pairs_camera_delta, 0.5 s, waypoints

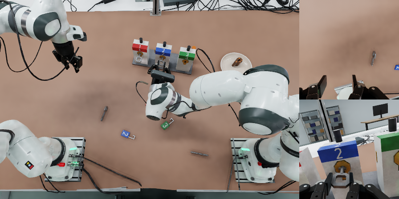R 68 -208 1031, 15 -85 51, 96 24 13, 35. L -381 -151 878, -8 59 80, 93 33 -14, 52. Camera 1043, -2 -32 -95

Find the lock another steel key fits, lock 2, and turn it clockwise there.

R: position x=-2 y=-3 z=+1 rotation rx=-1.5 ry=+6.2 rz=-1.9 grip=-35 | L: position x=+30 y=+50 z=+16 rotation rx=-0.1 ry=+0.0 rz=+0.1 grip=-1
